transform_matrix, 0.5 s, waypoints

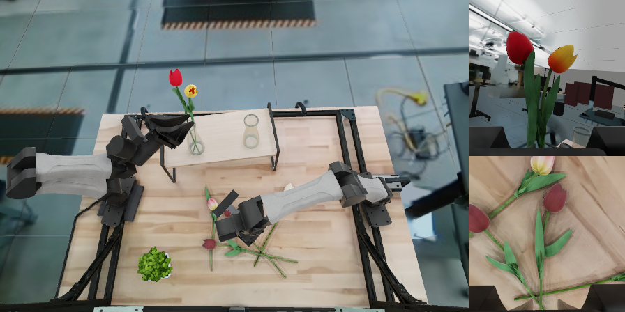R -144 -38 99, 13 14 -98, 75 -66 1, 30. L 159 156 317, 57 -74 37, -82 -55 15, 30. Camera -302 -28 1035, 43 5 -90, 1 -100 -5
right matrix: 0.646 0.752 0.134 -0.144 0.739 -0.659 0.139 -0.038 0.192 0.009 -0.981 0.099; gripper: 0.030
left matrix: -0.091 -0.820 0.565 0.159 0.391 -0.552 -0.737 0.156 0.916 0.154 0.371 0.317; gripper: 0.030

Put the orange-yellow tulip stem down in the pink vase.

right matrix: 0.656 0.745 0.116 -0.149 0.732 -0.667 0.141 -0.036 0.183 -0.007 -0.983 0.085
left matrix: -0.109 -0.811 0.575 0.144 0.418 -0.563 -0.713 0.190 0.902 0.163 0.400 0.333
